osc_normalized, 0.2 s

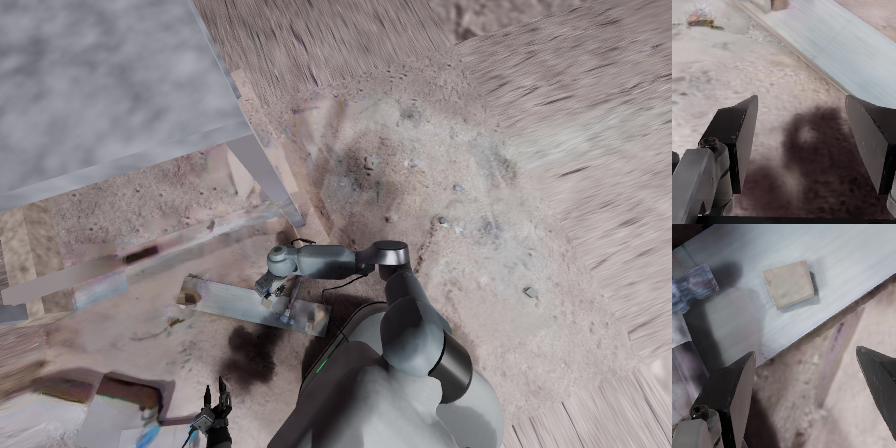R 371 3 109, 3 48 -88, 100 -4 1, 55. L 290 331 232, 77 -22 -59, -25 -97 2, 47. Camera 181 -208 1170, 15 -17 -97, -77 -64 -1

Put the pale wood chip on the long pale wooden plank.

[-0.022, -0.338, 0.113, 0.112, -0.006, -0.322, -0.10, 0.000, 0.000, 0.000, 0.000, 0.000, 0.000, 0.10]
